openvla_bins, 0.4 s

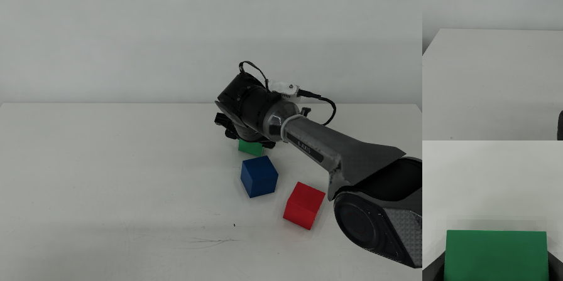R 91 -6 737, 21 26 94, 92 27 -28, 48. L -289 153 369, -9 -48 87, 100 -4 9, 89. Camera 525, 2 -72 -69

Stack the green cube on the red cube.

128 123 121 129 129 129 13 128 128 128 128 128 128 255
